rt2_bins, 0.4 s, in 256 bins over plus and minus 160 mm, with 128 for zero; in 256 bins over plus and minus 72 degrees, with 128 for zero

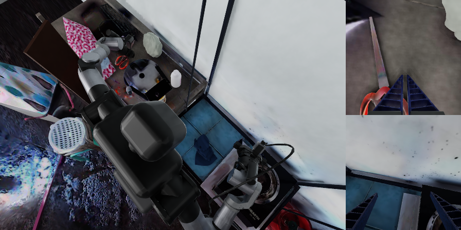R 437 -319 240, 79 21 -57, 25 -97 -1, 103. L 349 665 66, 45 13 -88, 29 -96 1, 9. Camera 37 -144 1196, 20 22 -95, 75 -66 0

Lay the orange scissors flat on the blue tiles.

0 128 128 128 128 128 128 0 115 129 143 128 129 128 116
